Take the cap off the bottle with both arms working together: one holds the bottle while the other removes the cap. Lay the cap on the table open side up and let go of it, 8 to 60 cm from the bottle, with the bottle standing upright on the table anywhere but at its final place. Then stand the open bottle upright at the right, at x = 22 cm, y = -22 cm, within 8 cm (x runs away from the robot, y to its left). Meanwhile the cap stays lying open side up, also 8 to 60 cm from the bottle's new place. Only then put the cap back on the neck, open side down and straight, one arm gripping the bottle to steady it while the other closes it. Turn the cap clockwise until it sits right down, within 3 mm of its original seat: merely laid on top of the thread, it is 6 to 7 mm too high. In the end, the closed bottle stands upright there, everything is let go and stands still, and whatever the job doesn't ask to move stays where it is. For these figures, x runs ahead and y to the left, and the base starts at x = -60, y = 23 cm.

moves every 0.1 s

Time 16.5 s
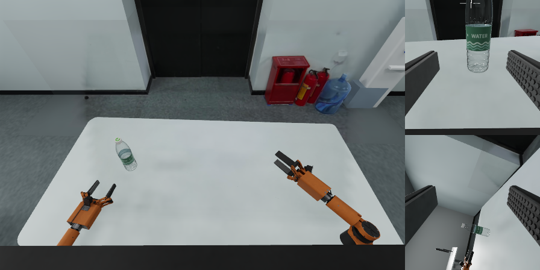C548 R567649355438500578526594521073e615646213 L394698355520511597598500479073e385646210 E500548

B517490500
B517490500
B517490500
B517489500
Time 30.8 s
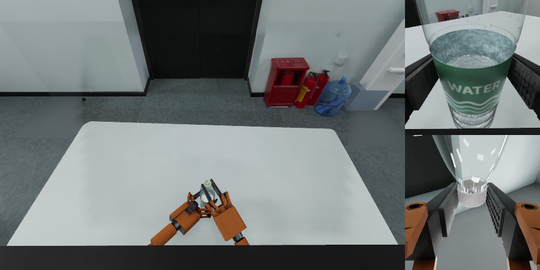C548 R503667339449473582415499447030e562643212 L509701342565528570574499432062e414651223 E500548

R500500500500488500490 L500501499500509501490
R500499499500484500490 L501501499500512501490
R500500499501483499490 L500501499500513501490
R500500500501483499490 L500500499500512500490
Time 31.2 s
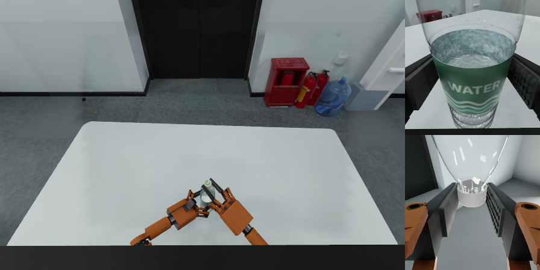C548 R503667339432473568429498429030e575648219 L509701341576528559561499421062e397652238 E500548

R500499500501483499490 L500500499500512500490
R500499499501483499490 L501501499500513500490
R500499500501483499490 L500500500501513501490
R500499500501483500490 L499500500501512501490
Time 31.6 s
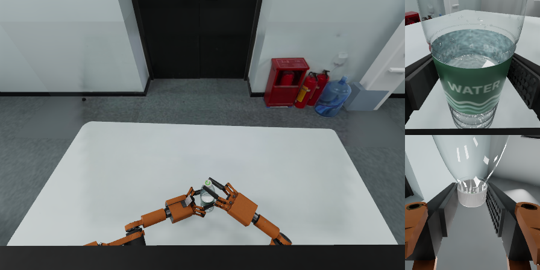C548 R503667339417473549449499414030e588652233 L510701340585528543546499411062e384647258 E500548

R500498500501483500490 L500500500500512500490
R500497500501483499490 L500500499500513500490
R500497500501483499490 L500500499500513500490
R500497500501483500490 L500500500500512500490e500485533
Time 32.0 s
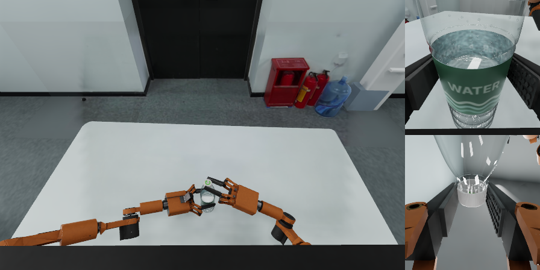C548 R503666338407473526473499404030e594651249 L511700339592528526528499404062e379640275 E500548

R500492500501491500490 L500500501500507500490e503495513
R500489501
R501494499
R501495500
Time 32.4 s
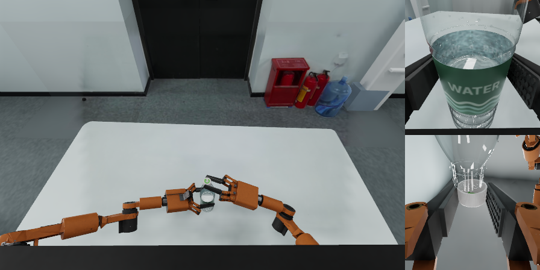C549 R502661333406473522477500403030e595650248 L510699334593528522523499403062e380638274 E500548

R500494500 Le502505491
R500495500 Le503507489
R500496499
R500495500
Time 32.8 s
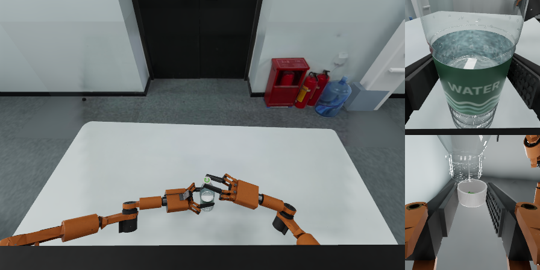C549 R502659333406473522477500403030e595650247 L510699334593528522524499403062e380639272 E500548

R500495500
R500496500 Le504507489
R500498499 Le504507488
L500501498
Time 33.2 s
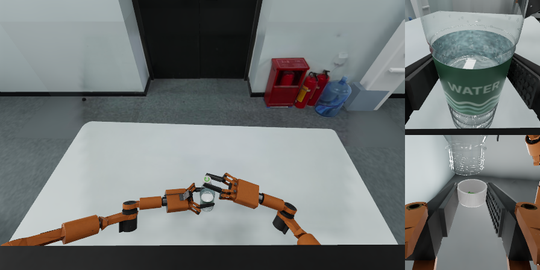C549 R502658333406473522477500403030e596650246 L510699334593528522523499403062e381640270 E500548

hold
hold
hold
hold
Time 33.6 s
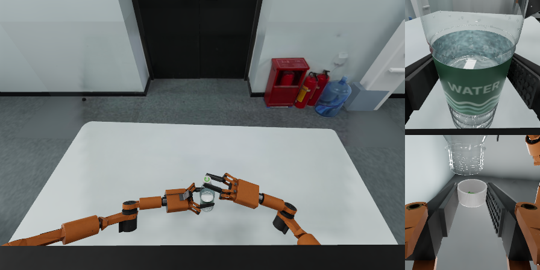C549 R502658333406473522477500403030e596650246 L510699334593528522523499403062e381640270 E500548

hold
hold
R515498497504501499490
R529496494508502498490
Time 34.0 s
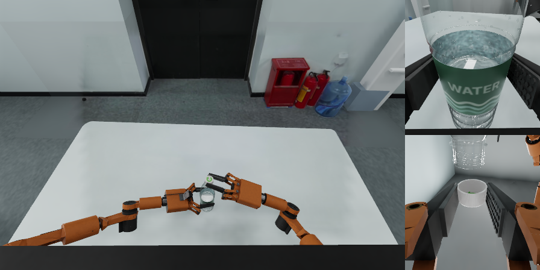C549 R506657332406473522476504403030e598650245 L510699334593528522523499403062e382640270 E500548

R531497494508502498490
R516498496526507494490
R504500499545513490490
R500501500550514489490
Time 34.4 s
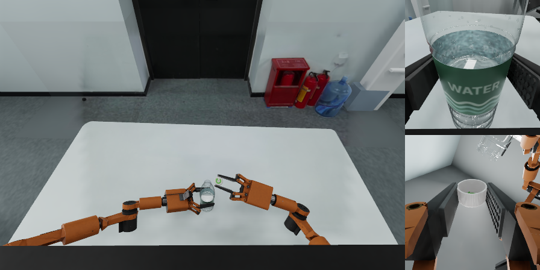C549 R513656331406473521467552421030e600650243 L510699334593528522523499403062e382640270 E500548

R499500500550513488490
R499499500549513488490
R500500500549514489490
R500500500549514489490
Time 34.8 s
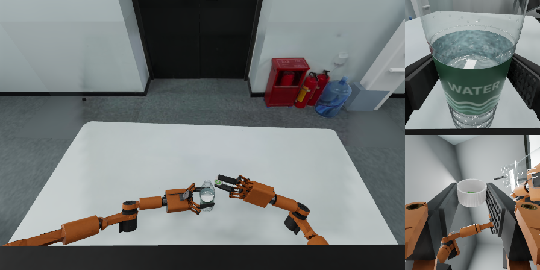C549 R512656331406474521471595489030e598650242 L510699334593528522523499403062e382640270 E500548

R500500500549513489490
R500501500549513489490
R500500500549514489490
R500500500549514489490
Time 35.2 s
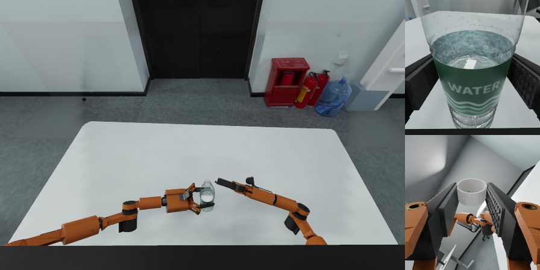C549 R512657330406474521493577564030e595650242 L510699334593528522523499403062e382640270 E500548

R500501499549513488490
R510508498529509491490
R521517497509506494490
R527522496504506493490
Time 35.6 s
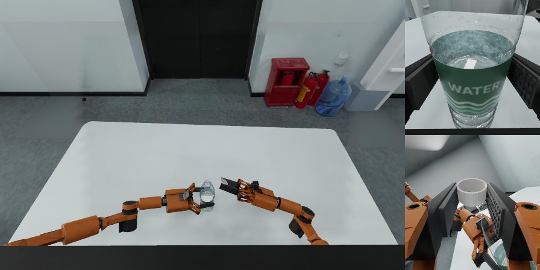C549 R517661329405478524511548587030e597650239 L510699334593528522523499403062e382640270 E500548

R528522495503505492490
R528522495504505492490
R518514497503504496490
R519515497502503496490
